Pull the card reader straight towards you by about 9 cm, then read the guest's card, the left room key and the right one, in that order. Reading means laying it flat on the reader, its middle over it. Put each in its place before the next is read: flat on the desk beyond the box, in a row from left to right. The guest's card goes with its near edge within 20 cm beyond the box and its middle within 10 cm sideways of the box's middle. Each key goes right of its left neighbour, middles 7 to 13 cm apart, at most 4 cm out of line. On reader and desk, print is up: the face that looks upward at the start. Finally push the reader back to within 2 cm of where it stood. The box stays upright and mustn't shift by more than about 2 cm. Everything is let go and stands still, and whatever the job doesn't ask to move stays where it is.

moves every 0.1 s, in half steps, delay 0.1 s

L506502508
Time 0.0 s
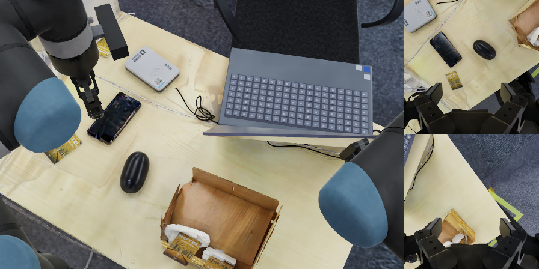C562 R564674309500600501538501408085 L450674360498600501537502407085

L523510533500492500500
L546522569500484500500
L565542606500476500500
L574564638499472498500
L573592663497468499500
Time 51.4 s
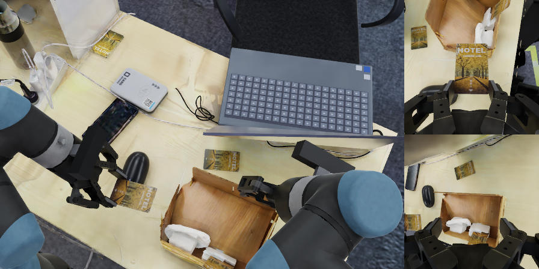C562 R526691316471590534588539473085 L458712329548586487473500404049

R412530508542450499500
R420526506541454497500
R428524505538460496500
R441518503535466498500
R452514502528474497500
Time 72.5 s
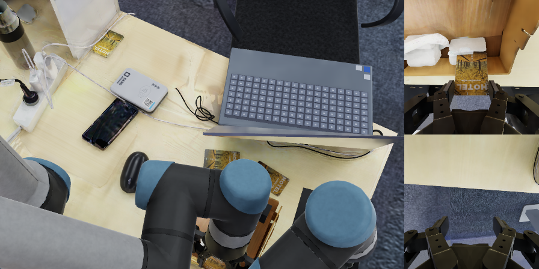C562 R566695296536593508534479592066 L506724292487597478588501452049

L456422488
L431418505504500498490
L420426522
L428444527505500497490
L445456521
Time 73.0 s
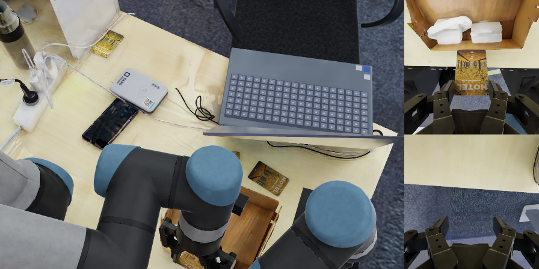C562 R566695296536593508534479592066 L493708293487597479588501452049

L474478511
L487490506
hold
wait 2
L492500515498496492490
L470500547493490477490
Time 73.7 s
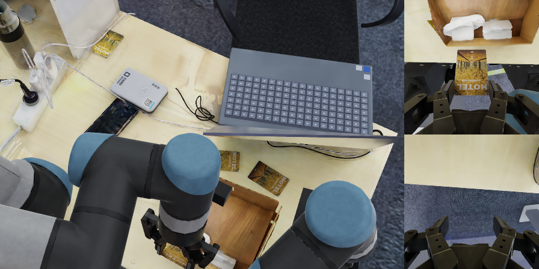C562 R566695296536593508534479592066 L487704295488597480588501452049

L438500582487482455490
L413504604487478439490
L406510599495476433490
L416514578505480439490
L442510549508486458490
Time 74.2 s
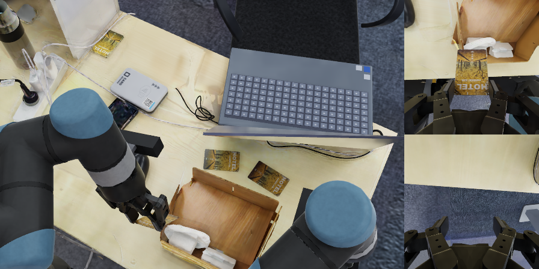C562 R566695296536593508534479592066 L472706313528593475587465465049

L473504522505494479490
L494500505
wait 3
L502502504
L507504514504498500490
L516510532511498499490
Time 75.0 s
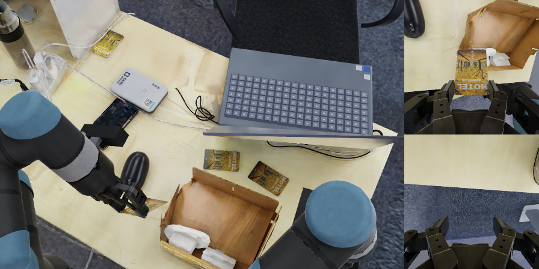C562 R566695296536593508534479592066 L467707318542589480583454468049

L526516552518496500490
L532524569522494500490
L538530584525492501490
L537534596530492501490
L534538608532492502490
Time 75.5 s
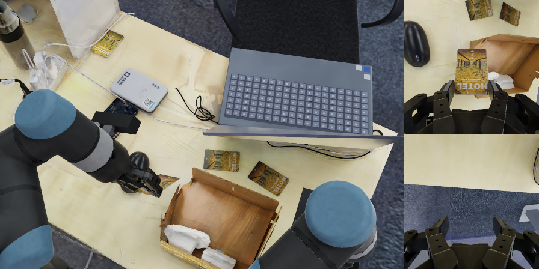C562 R566695296536593508534479592066 L474711331543590495584458465049

L527542616535490503490
L519546623536488504490
L508548623537488506490
L498548622538488508490
L488548618536488509490
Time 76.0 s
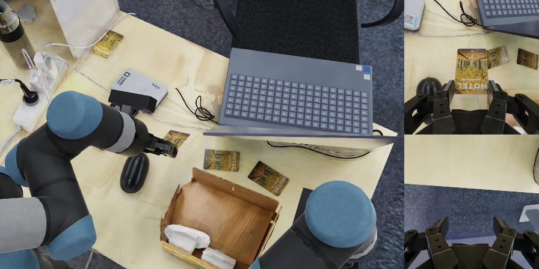C562 R566695296536593508534479592066 L479720358540588524588471461049

L478548612535486512490
L468546606533486512490
L460542594530486512490
L455536583528486511490
L453532571525486510490
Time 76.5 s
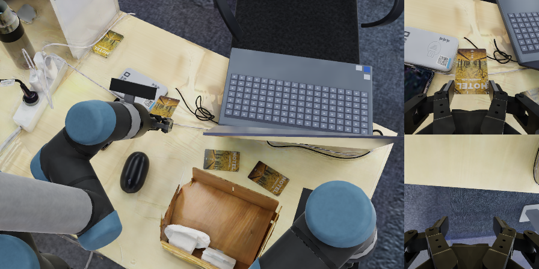C562 R566695296536593508534479592066 L473729381530581550593488465049

L455528558521488512490
L459522543518490509490
L468516530513494507490
L480510519507496505490
L491506509
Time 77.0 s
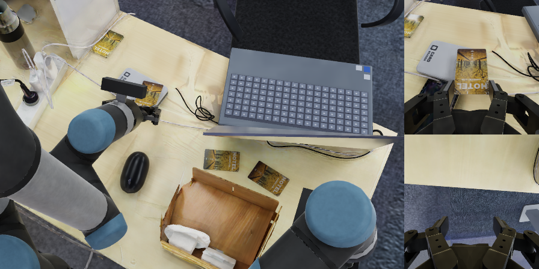C562 R566695296536593508534479592066 L464734392520575564596498472049

L497502504
hold
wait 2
L502514504
L504524507
L503522505
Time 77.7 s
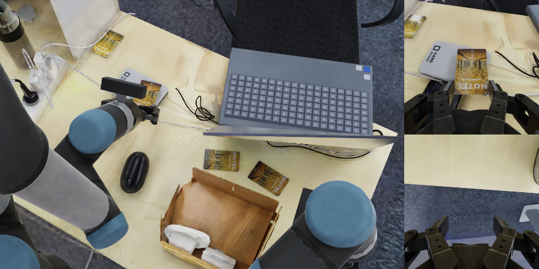C562 R566695296536593508534479592066 L464736393519574564596500472049

L502512504
L501506502
L501506502
hold
L501500502499498498518
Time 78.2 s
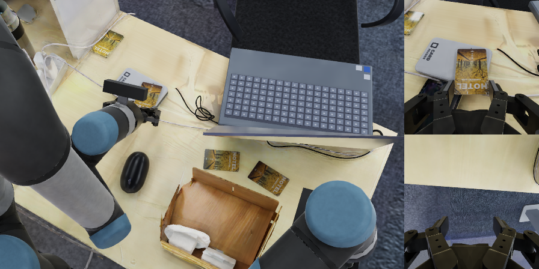C562 R566695296536593508534479592066 L464739394519574564596500472049

L503498501499498498518
L502500499500500500518
L502500499500502500509
L500502500488500504500
L500504500477498507500
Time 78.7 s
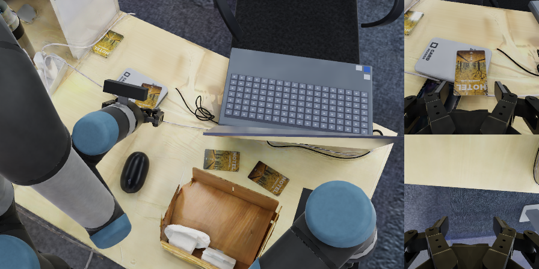C562 R566695296536593508534479592066 L464739394518575563596500472067

L500504500469500509500
L500506500469500509500
L500502500480500505500
L500498500492500502500
hold
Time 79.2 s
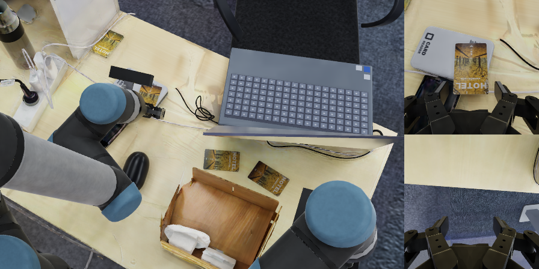C562 R566695296536593508534479592066 L464740394513587548596500473067

L500498500
hold
hold
L500498500500500500475
L500498500500500500475
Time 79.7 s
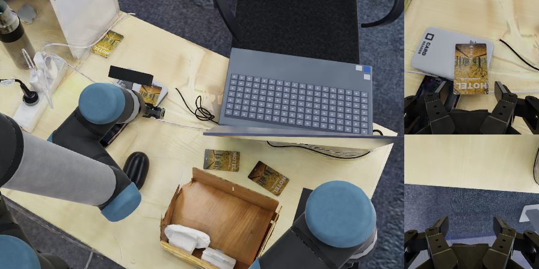C562 R566695296536593508534479592066 L464740394514587548596500472067

L500500500500500500475
L500500500500500500490
L500500500500500500493
L500500500500500500493
L500500500500500500493
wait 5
L500502500
hold
hold
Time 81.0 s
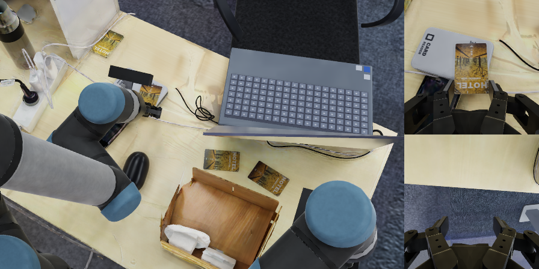C562 R566695296536593508534479592066 L464740394514587548596500472049

L501480493500504500490
L502462486500508500490
L508428462500522500490
L513410442500532500490
L517394427500542500490
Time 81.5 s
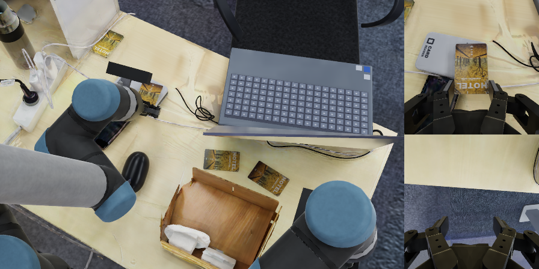C562 R566695296536593508534479592066 L465732390517587546594500465049

L516396425502544499490
L515398423502544499490
L517398422500544500490
L515416436500536500490
L512434453500528500490
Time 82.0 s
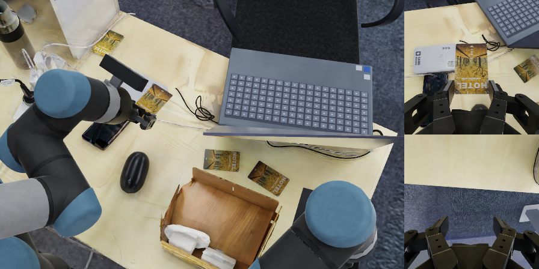C562 R566695296536593508534479592066 L468709373531587538577500436049

L506466477502514499490
L504482491499506498490
L502496499
hold
hold
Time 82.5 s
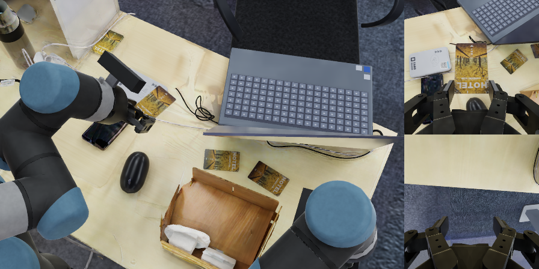C562 R566695296536593508534479592066 L469703368535587535571500430049

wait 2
L519500479500514500490
L558506419499548503490
L596512340499594503490
L606516274499626503490
L584516252500636500490
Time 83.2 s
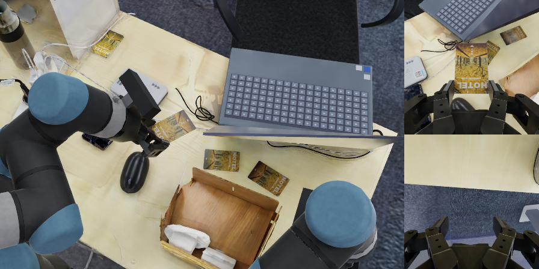C562 R566695296536593508534479592066 L480704351544587520541500409049

L548514275501622497490
L519510345500584496490
L502506428499540498490
L497504481498510501490
L497504499
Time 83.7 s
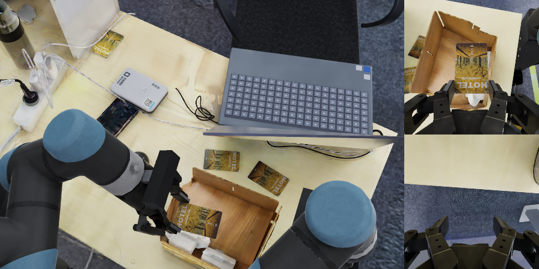C562 R566695296536593508534479592066 L489705314549586486473500404049

hold
hold
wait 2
R487504506500498504500
R456518520503492519500
R411532536505486540500
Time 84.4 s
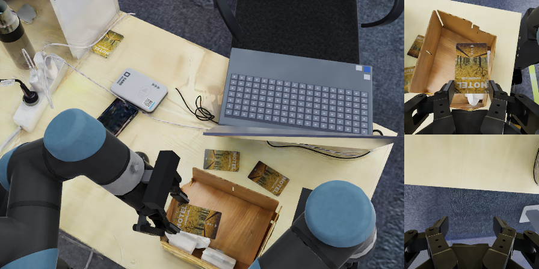C562 R565695296534594508534480592066 L489706314548587486473500404049

R365536548505480560500
R332528549505480572500
R315512541505482576500
R317494532503488577500
R335478523502492571500
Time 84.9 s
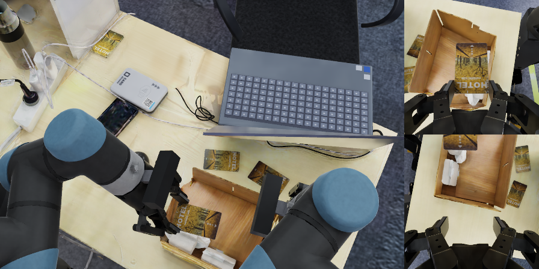C562 R532701306484598514528491596066 L489706314548587486473500404049

R369470516499496556500
R417476508500498536500
R464486505499500516500
R492496502
hold
